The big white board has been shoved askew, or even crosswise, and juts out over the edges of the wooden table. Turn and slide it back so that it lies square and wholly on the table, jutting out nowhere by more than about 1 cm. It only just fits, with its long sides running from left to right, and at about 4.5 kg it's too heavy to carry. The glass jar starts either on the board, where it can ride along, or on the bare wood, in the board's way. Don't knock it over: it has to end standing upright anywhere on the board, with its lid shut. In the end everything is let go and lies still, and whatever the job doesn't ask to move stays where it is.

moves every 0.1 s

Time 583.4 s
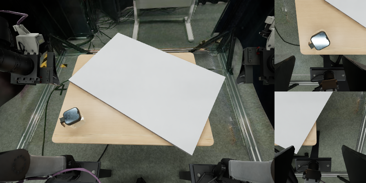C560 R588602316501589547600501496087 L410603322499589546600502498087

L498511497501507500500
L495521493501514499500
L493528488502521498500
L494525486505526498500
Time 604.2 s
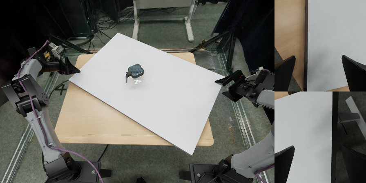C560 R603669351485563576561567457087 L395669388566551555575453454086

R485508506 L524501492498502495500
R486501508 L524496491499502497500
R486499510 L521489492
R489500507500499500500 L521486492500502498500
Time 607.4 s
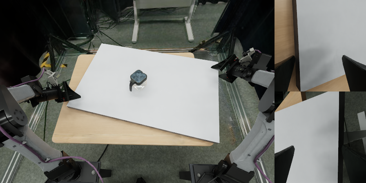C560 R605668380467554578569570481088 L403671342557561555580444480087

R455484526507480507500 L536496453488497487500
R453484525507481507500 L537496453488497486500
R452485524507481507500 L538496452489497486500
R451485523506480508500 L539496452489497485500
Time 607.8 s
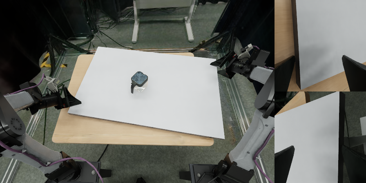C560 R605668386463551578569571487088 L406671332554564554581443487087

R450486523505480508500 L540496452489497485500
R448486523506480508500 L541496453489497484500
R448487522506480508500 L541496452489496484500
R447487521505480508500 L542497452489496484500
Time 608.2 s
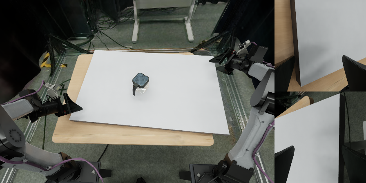C560 R604667392458548577569572493088 L409671322553566554581441493087

R446488520504480508500 L542497452489496484500
R444488520505480508500 L543497453489496484500
R443488519505480509500 L544497454489496483500
R443488517504480509500 L544497456490497482500
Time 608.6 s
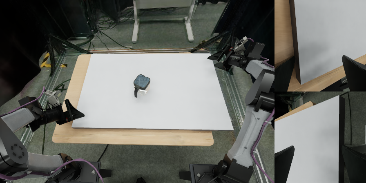C560 R603667398453546576569573498088 L414670313551568553580440500087

R442488515503480509500 L543497458491497482500
R442489512503481509500 L541497463492497482500
R442489510504481508500 L540497467492498482500
R443489505503482508500 L536496474493499482500
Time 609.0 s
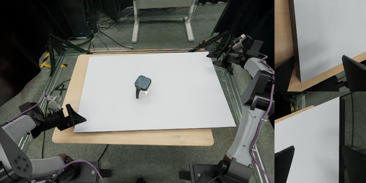C560 R602667401450544575568573502088 L417670307550569553580440503087

R444489503502483508500 L534496478493499483500
R444490501501484508500 L533497480494499483500
R445490501501484508500 L532497481494500483500
R458495499500488507500 L524496488495499486500
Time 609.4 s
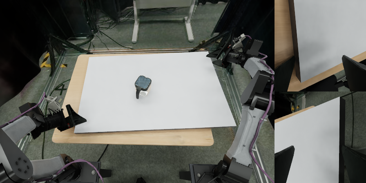C560 R602667402450544574568573503088 L417670306550569553579439504087

R469499497500491506500 L518496493496499488500
R478502496499493506500 L513495497497498490500
R484504495499495505500 L510495499498498492500
R486505495499496505500 L509495500499499493500
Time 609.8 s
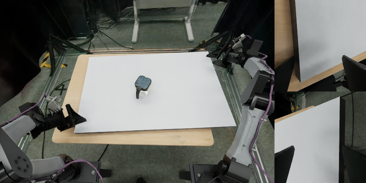C560 R602667402449544574568573503088 L417670306550569552578438506087

R490505494498497505500 L505494501500499494500
R494505495497498504500 L502494501500499495500
R497505495497498504500 L500494501501500496500
R500505495498498503500 L499495502502500498500
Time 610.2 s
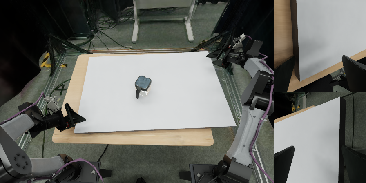C560 R602667402449543574567574504088 L417669306552568552576436509087

R503504496498499503500 L497496502
R506504496498499502500 L495497502503501501500
R508504497 L493498502503501502500
R508503498499500501500 L495499501503501502500
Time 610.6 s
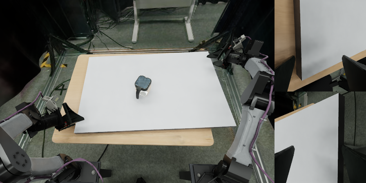C560 R602667401447544573565576502088 L415669307551568553576436509087

R508502499 L498499501502501502500
R508501500 L500500500
R507500500
R507500500
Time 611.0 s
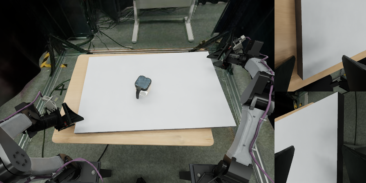C560 R602668401447544572565576502088 L414669307551568553576436509087

R507500500
R507500500
R507500500
R507500500
R506498501
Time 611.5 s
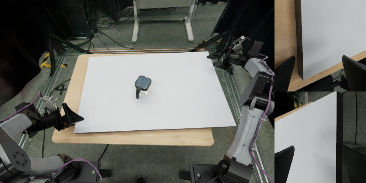C560 R602669400446544572564577501088 L414669307551568553577436508087

R504498501
R504497501
R503498501
R503498501
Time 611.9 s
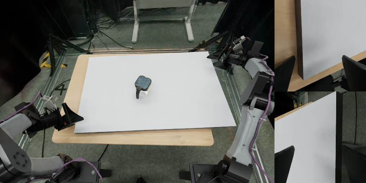C560 R602669401446544572565576502088 L414668307551568553577437508087

R502498501
R502498501
R502498501
R501498501
R501498501
R501498501
R501498501
R501498501
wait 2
R509497488504496497500 L496489500
R517495477507492495500 L492477501
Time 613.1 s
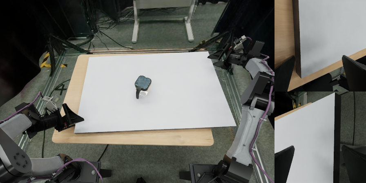C560 R603668401447544573566575503088 L415668306552568552576436509087

R524496466511488492500 L483467508
R525494460513485490500 L474463517506500505500
R515488469513486491500 L477471516506500505500
R507483472517484489460 L478476516503497510500
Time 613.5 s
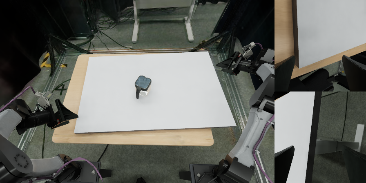C560 R616673390445543571572568515078 L411659307551569552576436509087

R501484469518482488460 L477478516500494515500
R496488463519480487460 L474477518498491520500
R495491461521479486460 L472478519496488521500
R497492460522479485460 L471481519494486521500
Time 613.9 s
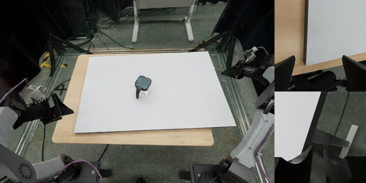C560 R617674380438541567574559533019 L406654310538576553585449513087

R497492460524479484481 L468481521494485522500
R496492463526479483500 L467481521494485522500
R496491464527480483500 L466479522495484523500
R496496465526480483500 L465479521496484523500
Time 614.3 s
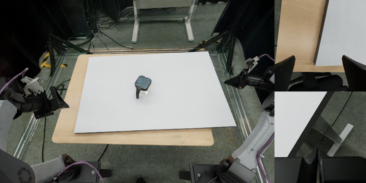C560 R618677366431539561572544554000 L399649315516585550592469525087

R496501465525481483500 L465480521496484523500
R497499478522485486500 L471485516497486517500
R493496480521486486500 L472486516496487517500
R488492478520486487500 L471486517496486518500
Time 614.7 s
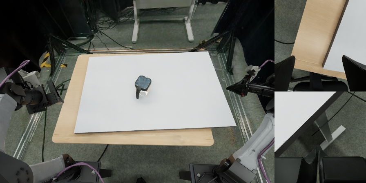C560 R619679356426538556566523571000 L393645319495588546593487535087

R479492477519486487500 L477487516497489514500
R478491481519487486500 L482491510498491510500
R476489489514490490500 L487494506499493506500
R476489496508494496500 L491495506500495504500
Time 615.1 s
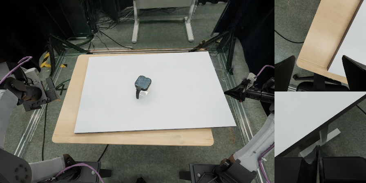C560 R613680349424538553558503581000 L389643321483589543591498541087

R477490499504496500500 L493495507501496502500
R476490499501498502500 L494494507501497502500
R477489499501498503500 L495495506
R477487499499499505500 L497497504
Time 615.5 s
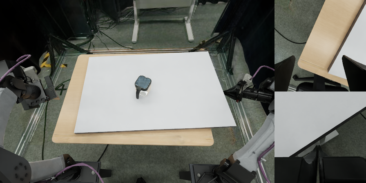C560 R609680349423538551555499583000 L387642322480588543590500543087

R476488499498499507500 L499499502
R474488499498499509500
R470488499498498510500
R465489499497497512500
R463489499497497512500
R461489499497497513500
R458489499496497514500
R456489499496496514500
R453490499496496515500
R451490499495496516500
R450490499495495515500
R449489498495495515500
